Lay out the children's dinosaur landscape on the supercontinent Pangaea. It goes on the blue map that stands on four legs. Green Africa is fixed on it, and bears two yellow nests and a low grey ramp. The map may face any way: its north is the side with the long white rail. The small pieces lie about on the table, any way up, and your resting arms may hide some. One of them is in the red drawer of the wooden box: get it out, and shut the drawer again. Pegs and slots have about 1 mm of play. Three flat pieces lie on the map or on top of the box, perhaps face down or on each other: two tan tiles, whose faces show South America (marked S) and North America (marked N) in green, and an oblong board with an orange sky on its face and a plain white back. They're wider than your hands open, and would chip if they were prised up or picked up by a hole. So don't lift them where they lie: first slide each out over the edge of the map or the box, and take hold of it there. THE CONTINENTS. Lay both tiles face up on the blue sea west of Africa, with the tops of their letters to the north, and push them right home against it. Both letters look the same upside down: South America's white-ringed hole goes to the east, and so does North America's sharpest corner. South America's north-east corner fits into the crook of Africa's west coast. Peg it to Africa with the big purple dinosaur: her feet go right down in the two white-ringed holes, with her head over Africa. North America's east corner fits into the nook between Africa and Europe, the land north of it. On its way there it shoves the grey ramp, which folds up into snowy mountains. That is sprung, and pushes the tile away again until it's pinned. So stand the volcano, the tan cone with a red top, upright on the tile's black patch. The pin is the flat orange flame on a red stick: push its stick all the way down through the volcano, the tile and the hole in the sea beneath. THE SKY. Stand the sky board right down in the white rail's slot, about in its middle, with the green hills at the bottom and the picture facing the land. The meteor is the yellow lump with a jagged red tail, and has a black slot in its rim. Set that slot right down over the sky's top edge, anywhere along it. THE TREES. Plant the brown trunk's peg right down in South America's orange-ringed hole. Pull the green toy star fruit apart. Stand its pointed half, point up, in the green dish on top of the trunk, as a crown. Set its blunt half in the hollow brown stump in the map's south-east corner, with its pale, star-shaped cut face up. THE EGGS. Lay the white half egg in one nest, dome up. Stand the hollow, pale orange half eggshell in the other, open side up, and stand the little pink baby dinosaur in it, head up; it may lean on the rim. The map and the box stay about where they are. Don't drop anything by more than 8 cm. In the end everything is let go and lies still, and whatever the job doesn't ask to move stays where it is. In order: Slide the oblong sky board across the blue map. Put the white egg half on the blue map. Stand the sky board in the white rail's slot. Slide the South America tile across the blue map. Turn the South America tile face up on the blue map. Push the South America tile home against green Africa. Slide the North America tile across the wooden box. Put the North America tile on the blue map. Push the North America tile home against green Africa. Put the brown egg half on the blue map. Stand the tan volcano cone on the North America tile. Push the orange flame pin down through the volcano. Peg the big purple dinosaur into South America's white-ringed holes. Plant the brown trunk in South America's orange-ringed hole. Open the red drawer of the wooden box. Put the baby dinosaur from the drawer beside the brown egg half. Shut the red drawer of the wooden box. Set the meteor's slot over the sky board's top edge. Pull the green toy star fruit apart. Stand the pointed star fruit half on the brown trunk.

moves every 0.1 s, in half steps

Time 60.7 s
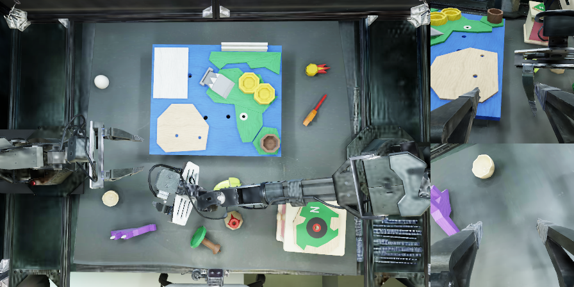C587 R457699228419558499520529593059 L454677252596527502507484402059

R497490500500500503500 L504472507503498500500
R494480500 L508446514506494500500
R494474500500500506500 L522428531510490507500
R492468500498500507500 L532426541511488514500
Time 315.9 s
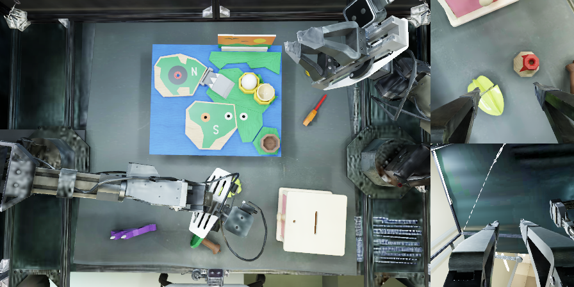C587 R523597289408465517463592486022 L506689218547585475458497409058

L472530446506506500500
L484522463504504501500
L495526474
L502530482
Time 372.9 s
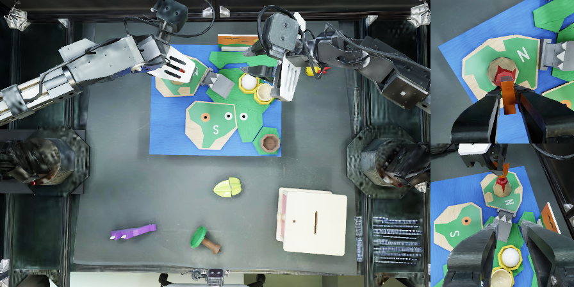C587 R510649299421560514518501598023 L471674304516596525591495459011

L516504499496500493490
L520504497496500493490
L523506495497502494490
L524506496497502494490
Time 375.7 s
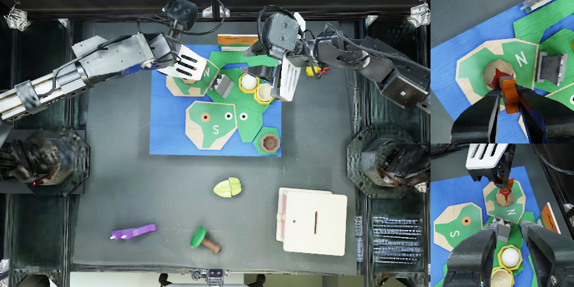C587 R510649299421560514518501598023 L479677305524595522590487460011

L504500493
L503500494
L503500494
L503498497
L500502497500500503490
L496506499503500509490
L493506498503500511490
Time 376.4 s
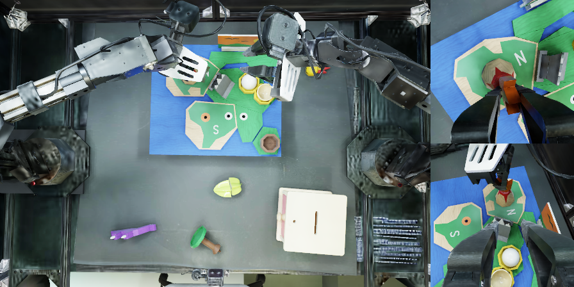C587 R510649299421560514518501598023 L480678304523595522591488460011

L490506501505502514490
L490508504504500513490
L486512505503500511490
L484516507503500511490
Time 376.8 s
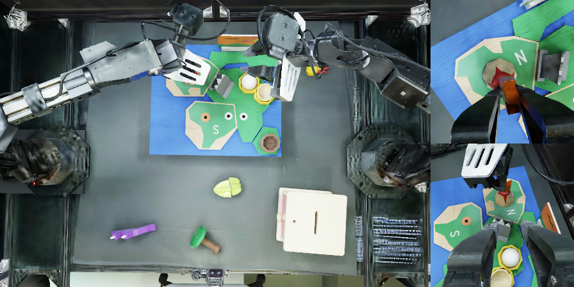C587 R510649299421560514518501598023 L480677303520595524591492458011

L484520507503500511490
L484518507503498511490
L483516508501498510490
L483516508498498510490
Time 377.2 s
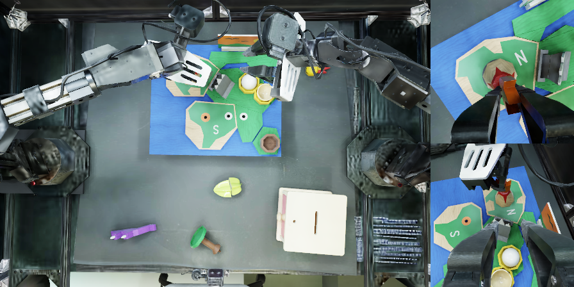C587 R510649299421560514518501598023 L480677303519595526591494458011

L483516508497498508490
L483518508497498508490
L483516508500498508490
L483516508500498508490
L483516508498498507490
L483516508498498507490
L483518508497498508490
L483518508497498508490
L481518510498498510514
L483516508498498507513
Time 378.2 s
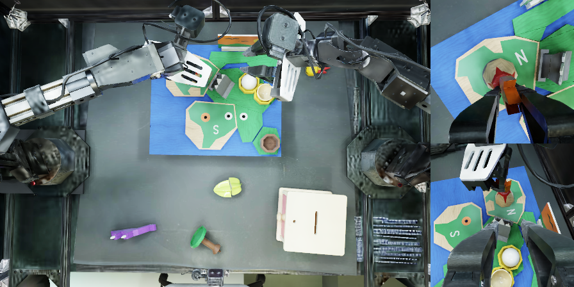C587 R510649299421560514518501598023 L480679302517595525591494458017

L483516508498498507510
L483502520
L484500518
L488498520
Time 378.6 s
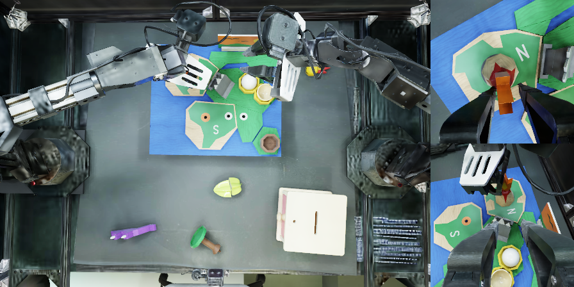C587 R510649299421560514518501598023 L479680302515596524591496458023

L491498514
L491478506
L494458497
L496430493
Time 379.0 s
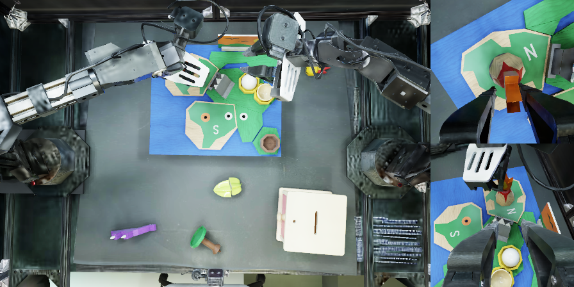C587 R510649299421560514518501598023 L477680303512596524591499459023

L499406490
L502424490503500494500
L504454493503500494500
L509476494
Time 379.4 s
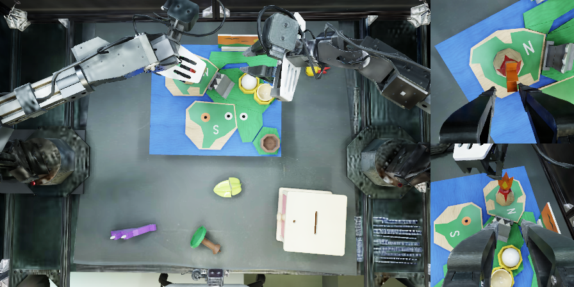C587 R510649299421560514518501598023 L476671303512596524592499460023

L509480494503502494500
L510478496502502493500
L510480496503502494500
L507484496
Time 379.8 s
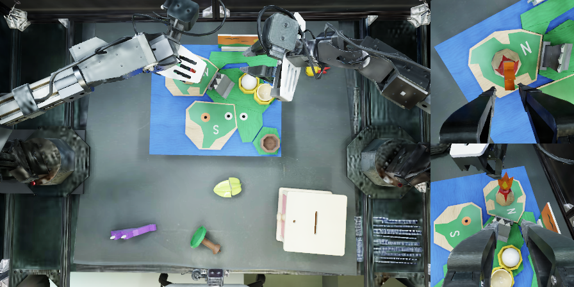C587 R510649299421560514518501598023 L476669302513596525591498459023

L504490499
L503494500
hold
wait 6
R503496497501498499500 L504484482496504501500
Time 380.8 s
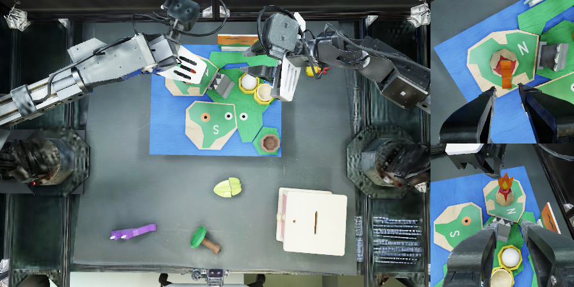C587 R510649299421560514518501598023 L477668302514596525591497459023

R504490496 L510470465494508503500
R507488496503498500500 L516482439491516506500
R507484496 L519502422490520507500
R507480496504500504500 L519516417489522508500
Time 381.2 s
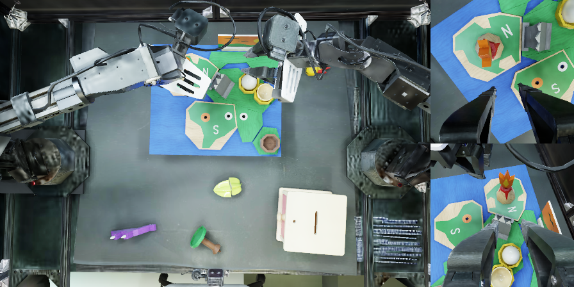C587 R511649298421560514517500598023 L479664294514597521588498453023

R506484497 L512516441490514507500
R506486497 L508522442490514510500
R507490496 L507528435489516511500
R509488494503498500500 L508536422490520513500
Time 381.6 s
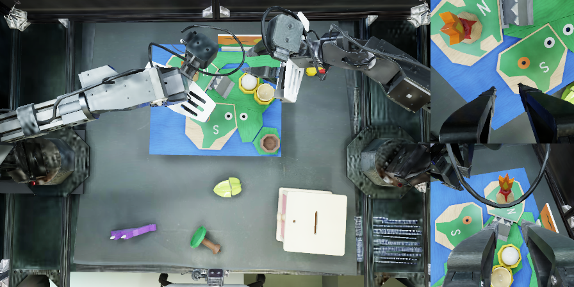C587 R511647298421559515517499598023 L482666281513598514582497443023

R509490494 L508530436491516511500
R507490496 L499536436490516513506
R507488496503500503500 L494540433490518515506
R509486494 L493544421488520517500
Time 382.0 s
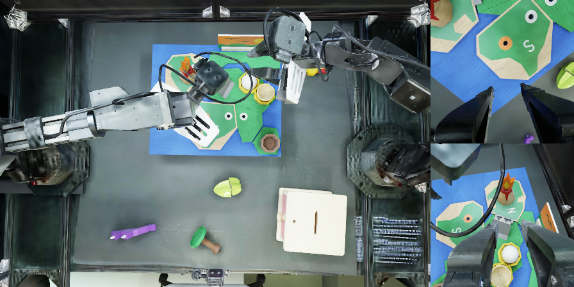C587 R512646297421559515517498599023 L483668269510599508576498435028

R507490496 L494538436491516514500
R507492496503500500500 L488538436491516514500
R507490496 L484540432491516517500
R507490496503498500500 L481544423490520518500
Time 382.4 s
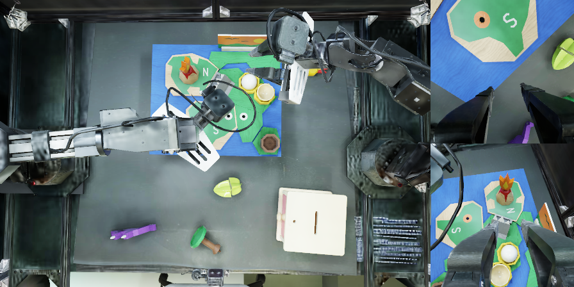C587 R513645297421559515517497599023 L482671257506600503569498428028

R506492494 L484538438493516515500
R506490494 L481536438493516515507
R507488493 L475540435491516517507
R509486494503500503500 L471542425491520520500
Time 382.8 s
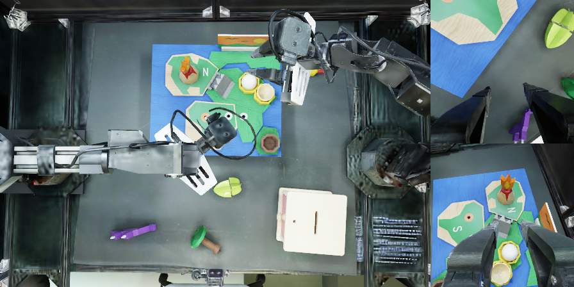C587 R514644296420559515516496599023 L480675246501600499562499421034

R507488496 L477536439493516515500
R507490496 L472536440494516517500
R509492494503500500500 L467536437493518518500
R511492494 L460540427493520521500
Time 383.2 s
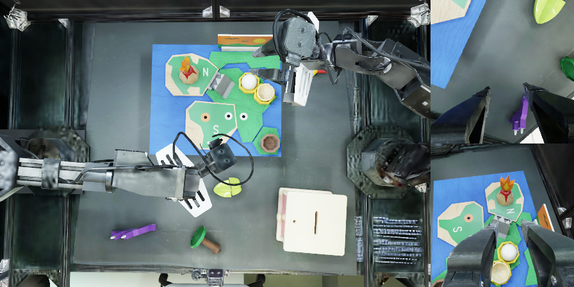C587 R514642296420558516516495599023 L477678235495600496553499415035

R509494494503498500500 L468534442494516517500
R507494493 L464536443494516517505
R507494493 L457536441496516518505
R510490493501500501500 L451538433494520520500
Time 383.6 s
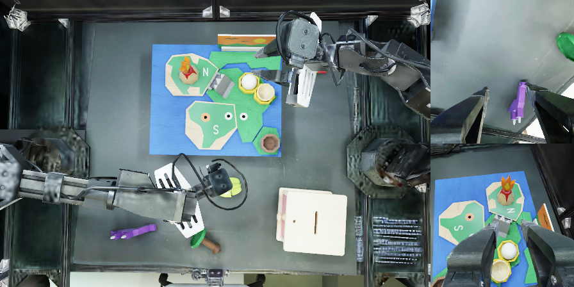C587 R515641295420558516515494599023 L473680226489599494546499411039

R509492494 L461532446496516518500
R509494494503500500500 L457534450496516518500
R507494496 L451536447496516518500
R509492494503498500500 L443538438495520521500
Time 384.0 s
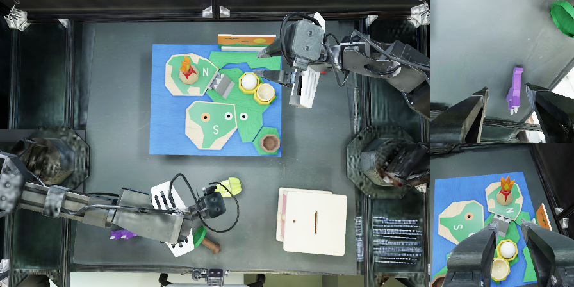C587 R516640295420557516515493599023 L466684214481598492534499406039

R507492496 L453534451497516517500
R506492494 L448534455498514518500
R506492494 L445538458498514518500
R509492494501500501500 L444540457497516520500
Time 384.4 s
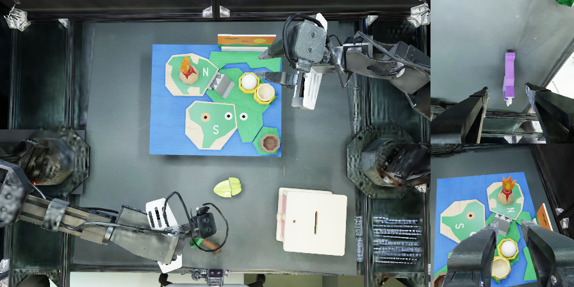C587 R517639294419557516514492599023 L459687205474596493525499403039

R507490496 L447538460498516518500
R506496497 L464528477500508514500
R506498497 L469532488500504511500
R507496496503500500500 L473536495501502510500
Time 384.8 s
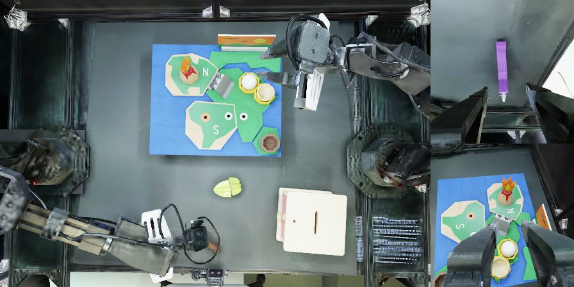C587 R518638293419556516514492599023 L454690200470595493520499402039

R507496496 L473538498501502510500
R506498497 L473536498501502510500
R504498496 L475534497501502510500
R504498496 L477532497500502508500
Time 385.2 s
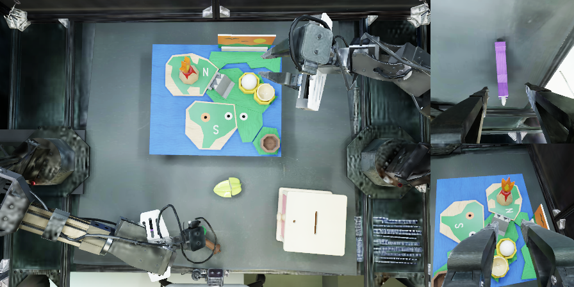C587 R518637293419556517514490599023 L452693199469595493518499402039

R504498496 L477530497500502508500
R504498496 L477530500503500509500
R503498497 L479528501503500509500
R503500497 L482524501503500509500
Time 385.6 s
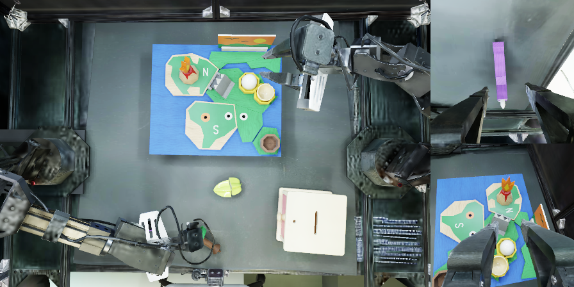C587 R518637293419556517514490599023 L451695199469595493517499402039

L484518504503500509500
R503500497 L484516504503500509500
L484516504503500509500
L484516504503500509500
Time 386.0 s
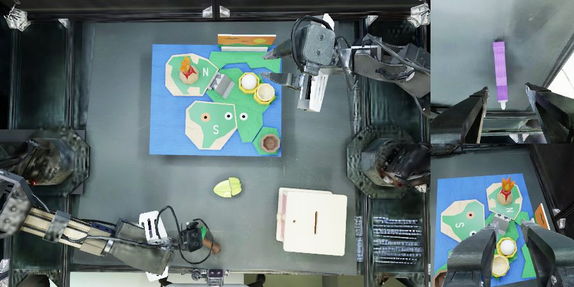C587 R519637293419556517514490599023 L450697199468594494517500401039

L489512503501498507500
L493508501
L499502501
hold
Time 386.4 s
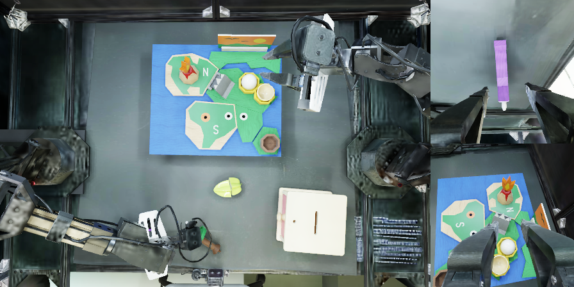C587 R519637293419556517514491599023 L449698199465594494517500402039

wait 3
L494524503500500497500
L489548506
L484560504501498496500
L484562504
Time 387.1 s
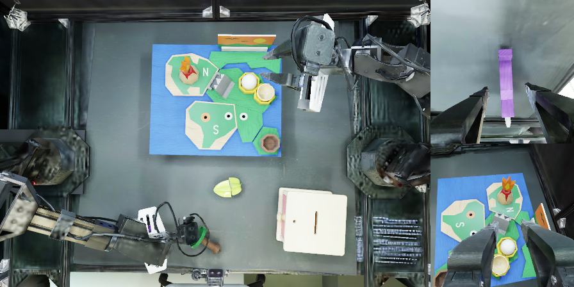C587 R519637293419556517514491599023 L447705200467594494519501402039

L483556500
L484548498
L489528497
L496512499
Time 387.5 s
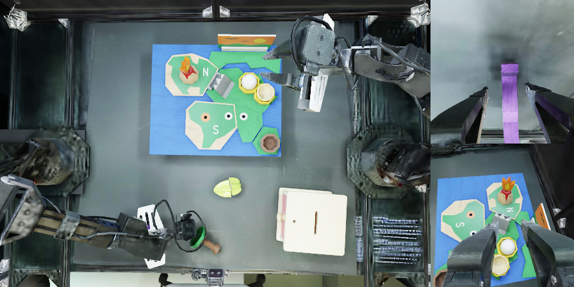C587 R519637293419556517514491599023 L445712200467594494520501402039

L499504499
hold
L499502499499502499461
L497502500500502500461
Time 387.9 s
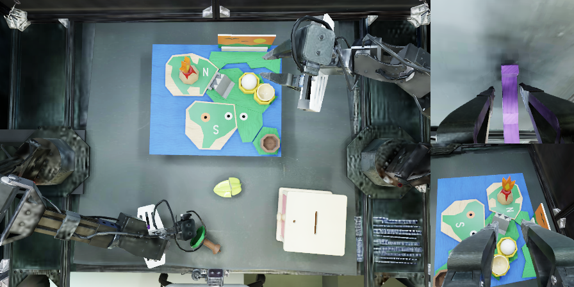C587 R519637293419556517514491599023 L445713200467594494520501402021

L499500499500502500475
L499500499500502500486
L500500500501502499486
L500500500501500499486
L500480500
L500460500
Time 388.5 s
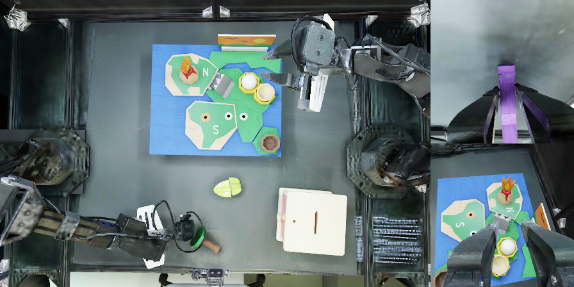C587 R519637293419556517514491599023 L444713200467594495519501402015

L503432500
L510410496
L511432494497498494490
L510460496
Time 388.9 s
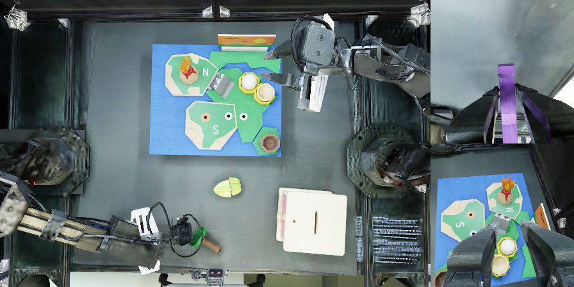C587 R519637293419556517514491599023 L443702200466594496518502402015

L510482496
L510486496
L510486496
L510486496
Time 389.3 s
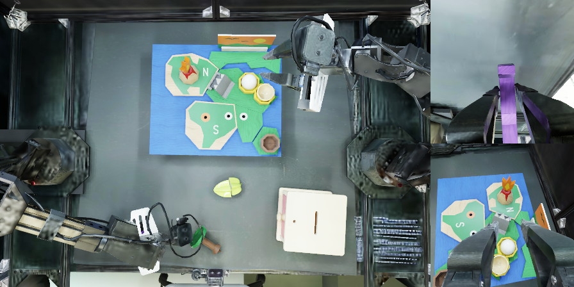C587 R519637293419556517514491599023 L444701200467594495519502402015

L510488496
L507494499
L503498500
hold
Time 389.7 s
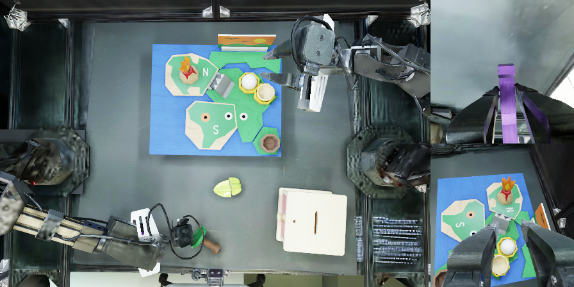C587 R519637293419556517514491599023 L444700200468594495519501402015

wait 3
R494496494507494502500 L503474500497500503490
R490494487513492504500 L506448500494498503490
R483490474523486506500 L520440503483490505490
R481488466528482509500 L532446507472482508490
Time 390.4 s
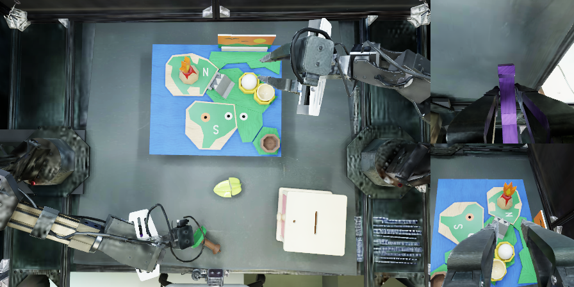C587 R517636290417553517509482598023 L446693199465593488522496403015

R479484462534480509500 L544456513463478508490
R478484460535480510500 L548460515459476507490
R479482459535480510500 L551460515459476504490
R481484457535480510500 L554460515458478502490
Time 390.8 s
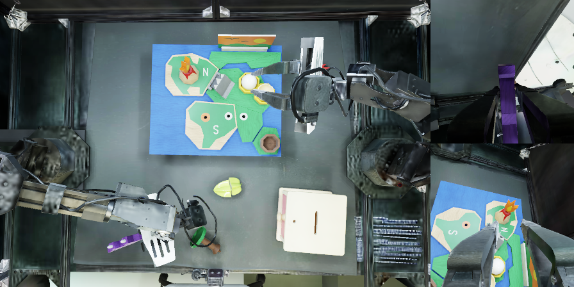C587 R514633284412545517499463593023 L453687202465587466534478409015

R485484456537482512500 L556460521458478499490
R486486455537482512500 L560464525458478497490
R488488456537484512507 L563464531459476492490
R489492457537486512507 L565462535459476490490
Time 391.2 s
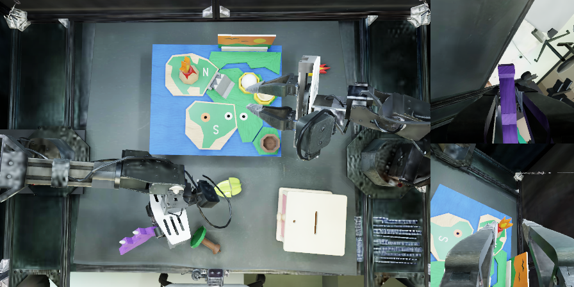C587 R511630275407534516491440579027 L464678207475575439545453424015

R492496457537486512506 L563460539461476488490
R495500458537488512500 L563460545462478487490
R498502472524492507500 L545474532473484490490
R500504475524494507500 L542474534475484488490
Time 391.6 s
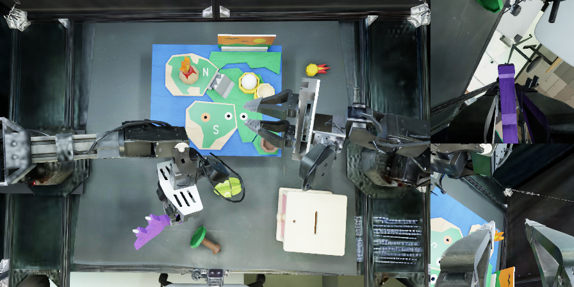C587 R510629269404526514490426566031 L472672213488564424550438439015

R502508473527494507500 L548468540472482485490
R500506475524494507500 L542474534478486488490
R503510475525494506506 L545472546478484486490
R506514475530494507506 L545466549476482481490
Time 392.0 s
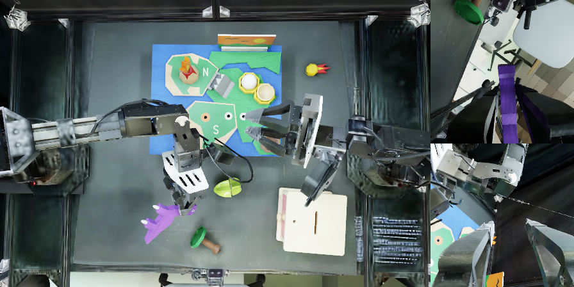C587 R511630264403518515492415552035 L479666220501553416549426454015

R506514475525496506500 L540470544478484483490
R509516475527496507500 L542468554479482481490
R512518475530496507500 L542466557478482480490
R510518479525498506500 L537468553479482481490
